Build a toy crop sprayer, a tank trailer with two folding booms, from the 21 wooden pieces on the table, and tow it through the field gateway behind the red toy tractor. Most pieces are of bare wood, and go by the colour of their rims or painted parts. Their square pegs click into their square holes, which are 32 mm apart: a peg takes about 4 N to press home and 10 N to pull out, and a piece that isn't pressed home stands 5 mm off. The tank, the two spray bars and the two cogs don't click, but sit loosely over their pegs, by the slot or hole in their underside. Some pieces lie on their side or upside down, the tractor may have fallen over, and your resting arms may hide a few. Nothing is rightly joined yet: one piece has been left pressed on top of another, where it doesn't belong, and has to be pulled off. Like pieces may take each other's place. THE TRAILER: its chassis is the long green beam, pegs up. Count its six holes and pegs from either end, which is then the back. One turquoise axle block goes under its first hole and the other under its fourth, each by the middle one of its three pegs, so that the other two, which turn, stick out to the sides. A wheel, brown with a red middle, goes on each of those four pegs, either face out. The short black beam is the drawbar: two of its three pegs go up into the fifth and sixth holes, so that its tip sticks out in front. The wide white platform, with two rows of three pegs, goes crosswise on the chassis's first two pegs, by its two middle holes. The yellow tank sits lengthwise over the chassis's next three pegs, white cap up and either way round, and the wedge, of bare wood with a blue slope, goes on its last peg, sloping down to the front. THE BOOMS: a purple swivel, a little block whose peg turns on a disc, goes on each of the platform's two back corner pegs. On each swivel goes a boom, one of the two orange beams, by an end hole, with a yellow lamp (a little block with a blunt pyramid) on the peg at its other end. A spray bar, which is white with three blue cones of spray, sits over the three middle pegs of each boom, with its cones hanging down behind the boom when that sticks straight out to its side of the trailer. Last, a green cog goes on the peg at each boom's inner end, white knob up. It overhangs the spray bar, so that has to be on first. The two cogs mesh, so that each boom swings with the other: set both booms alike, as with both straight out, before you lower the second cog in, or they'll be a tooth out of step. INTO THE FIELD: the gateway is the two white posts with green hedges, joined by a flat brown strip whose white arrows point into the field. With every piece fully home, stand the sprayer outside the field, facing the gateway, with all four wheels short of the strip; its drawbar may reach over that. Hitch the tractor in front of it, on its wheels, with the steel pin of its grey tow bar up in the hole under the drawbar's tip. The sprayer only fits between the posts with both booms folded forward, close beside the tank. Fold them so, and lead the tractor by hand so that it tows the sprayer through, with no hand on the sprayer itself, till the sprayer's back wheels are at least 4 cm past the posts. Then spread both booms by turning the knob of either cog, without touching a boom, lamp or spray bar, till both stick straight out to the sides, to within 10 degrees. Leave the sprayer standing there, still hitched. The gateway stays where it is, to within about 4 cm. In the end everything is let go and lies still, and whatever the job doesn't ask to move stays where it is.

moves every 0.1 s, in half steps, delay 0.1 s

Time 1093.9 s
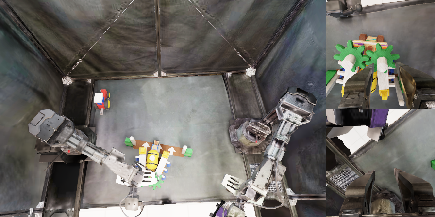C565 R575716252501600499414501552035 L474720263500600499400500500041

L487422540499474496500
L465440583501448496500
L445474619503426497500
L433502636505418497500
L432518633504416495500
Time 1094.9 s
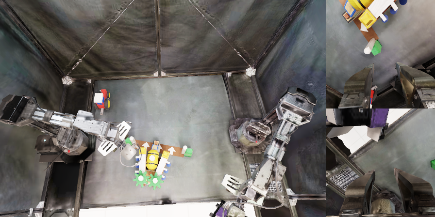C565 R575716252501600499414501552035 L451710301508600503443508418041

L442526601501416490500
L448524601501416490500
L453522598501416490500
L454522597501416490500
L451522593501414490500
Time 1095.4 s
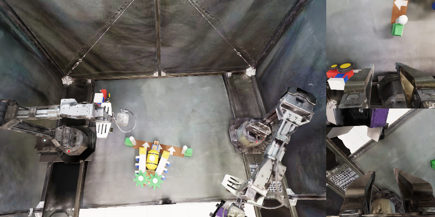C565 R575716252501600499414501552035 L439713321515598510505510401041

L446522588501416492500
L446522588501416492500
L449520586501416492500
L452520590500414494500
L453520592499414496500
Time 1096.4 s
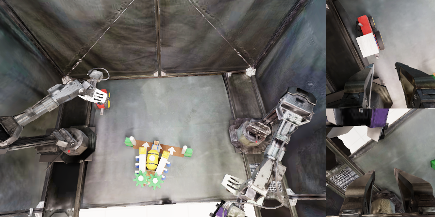C565 R575716252501600499414501552035 L418718358505596526598501478041

L467508550500460500500
L483506532499478502500
L493504521499490502500
L497504516
L495504515
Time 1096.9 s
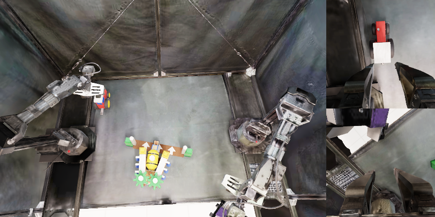C565 R575716252501600499414501552035 L413719364501596527600499499041

L498504514
L498504512
L499502510
L499500508
L499500504
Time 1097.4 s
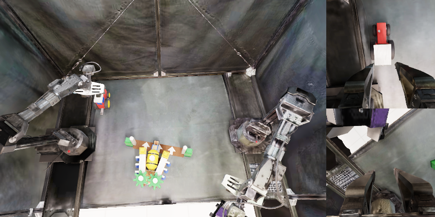C565 R575716252501600499414501552035 L413719365500596526600500500041

hold
hold
hold
L500502500500500500524
L500500500500500500524
L500502500500500500513
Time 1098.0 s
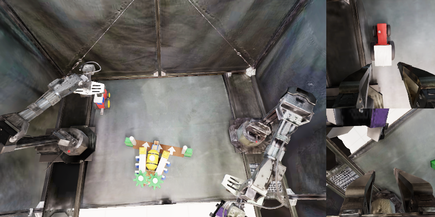C565 R575716252501600499414501552035 L413719365500596527600500501057

hold
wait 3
L497514501
L497530503
L494554506
L495572509
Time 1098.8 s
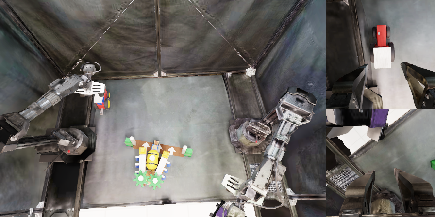C565 R575716252501600499414501552035 L413722367500596527600499501064

L495564509
L496552507
L496532499
L497518497
L496510494
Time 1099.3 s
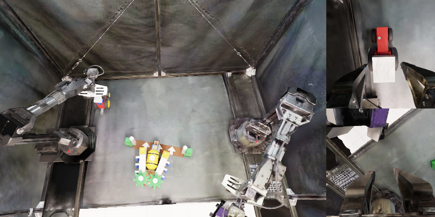C565 R575716252501600499414501552035 L413732369500596528600499501064

L496508492
L496506492
L496506492
L498504493
L499502496
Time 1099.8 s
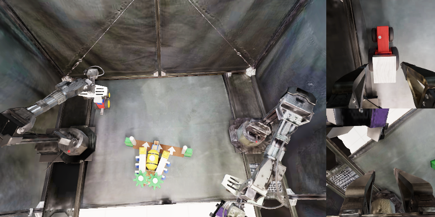C565 R575716252501600499414501552035 L412733369500596527600500501064

L501500498
hold
L501500498500500500460
L500500500500500500460
L500498500500498500460
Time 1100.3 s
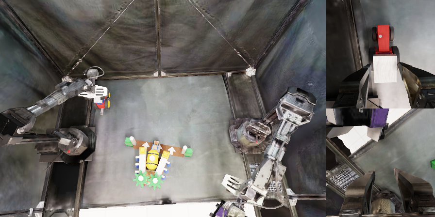C565 R575716252501600499414501552035 L412733369500596527600500501046

L500500500500498500460
L499498502502500501460
L500500500500500500460
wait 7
L502484501
L501470503
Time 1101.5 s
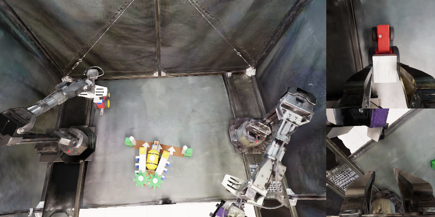C565 R575716252501600499414501552035 L412733368499596526600500502042

L523456507503512499490
L548446515505522497490
L591452517503544499490
L627460516501560498490
L647472506499570497490
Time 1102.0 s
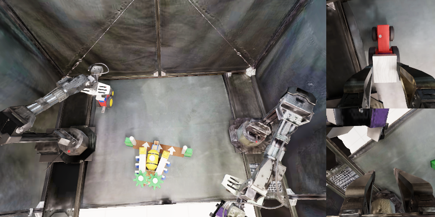C565 R575716252501600499414501552035 L420726369503597525599501485042

L656476498501570498490
L655482483501568496490
L653484474501568496490
L651488461501566496490
L648488453501564496490
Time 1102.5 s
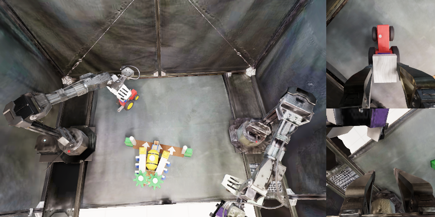C565 R575716252501600499414501552035 L451724365514597519578501437042

L644492437501564496490
L640494430502562494490
L633496419500562494490
L629496414501562492490
L613496411501556492490
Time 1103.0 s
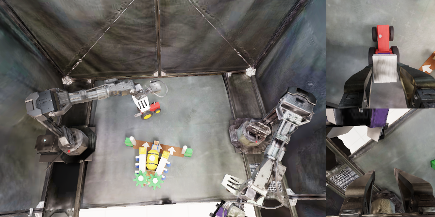C565 R575716252501600499414501552035 L479725350521597509540500408042

L602496411501550492490
L577490432502536492490
L556488451502526492490
L533484475500514494490
L521482492500506494490
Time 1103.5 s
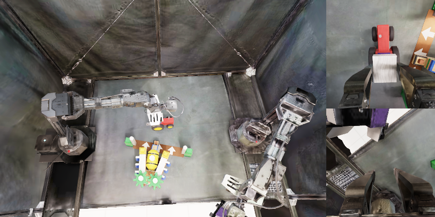C565 R575716252501600499414501552035 L495728335524597502510500401042

L515480499500502494490
L513482500502502494490
L513480500502502494490
L513480500500502494490
L508484501
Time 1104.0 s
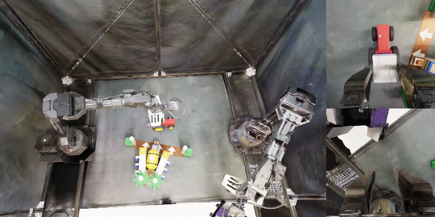C565 R575716252501600499414501552035 L496727334524597502509500400042

L506488500
L504488501
L502490501
L502490501
L501494503
L502494501
L500496500
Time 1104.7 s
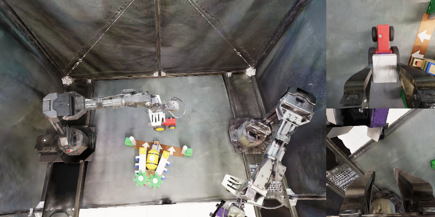C565 R575716252501600499414501552035 L497726334526597502508499400042

L500496500
hold
hold
hold
L497510501
L498522499
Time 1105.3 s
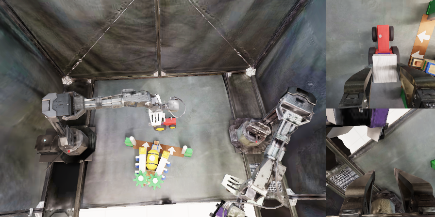C565 R575716252501600499414501552035 L497725334527596502508499400042

L496536499
L494548498
L492548499
L490546499500500506490
L489540496499500508490
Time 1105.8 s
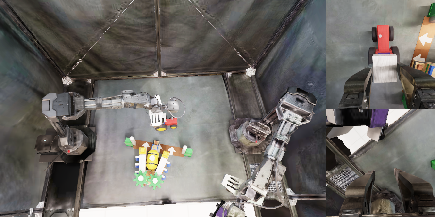C565 R575716252501600499414501552035 L498728335530595503509500400042

L489536496499500508490
L489532494498500508490
L491530495498500508490
L490530497498500508490
L489528496498500508490
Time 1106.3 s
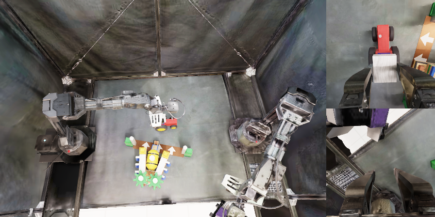C565 R575716252501600499414501552035 L498730335529596503508500400042

L490524497498500506490
L494514498
L498506499
hold
hold
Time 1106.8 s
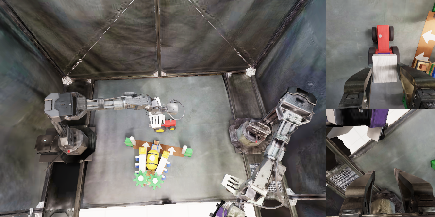C565 R575716252501600499414501552035 L497733334527596502509500400042

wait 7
R482498503500504500529 L501500498502500501517
R462496507500510500529 L500498500500500500517
R425494516500520500517 L501500498500500500515
R393492524500528500500
R369492540497534501500 L497484501
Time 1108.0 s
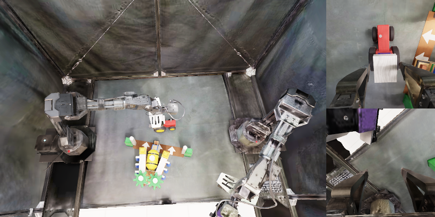C565 R568716254501600500418501557063 L497733334527596502509500400057

R361492552499536502500 L494470500
R361494566499536502500 L481446513500496500500
R364492576499536502500 L475424526501492498500
R371494586498536499500 L450430564499478502500
R377496595500536500500 L426450600498464506500
